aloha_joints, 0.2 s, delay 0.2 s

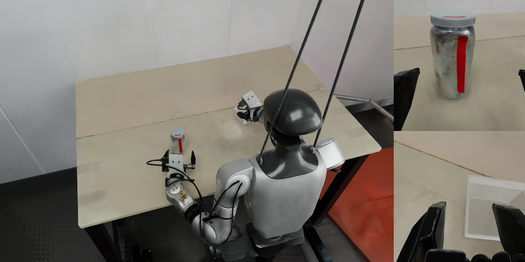R joints -45 -8 11 -4 8 67 1, 412 -51 84, 81 24 -54, 37 -92 14, 41. L joints 16 19 27 -9 -26 -4 -43, 262 243 77, 96 -29 -3, -29 -96 2, 86. Camera -409 336 944, 65 -15 -74, -22 -97 0
[0.272, 0.329, 0.465, -0.151, -0.446, -0.075, -0.752, 1.00, -0.778, -0.136, 0.191, -0.063, 0.135, 1.170, 0.024, 0.48]

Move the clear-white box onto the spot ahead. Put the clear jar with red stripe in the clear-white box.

[0.254, 0.316, 0.470, -0.115, -0.429, -0.107, -0.735, 1.00, -0.819, -0.094, 0.188, 0.001, 0.105, 1.172, -0.040, 0.45]
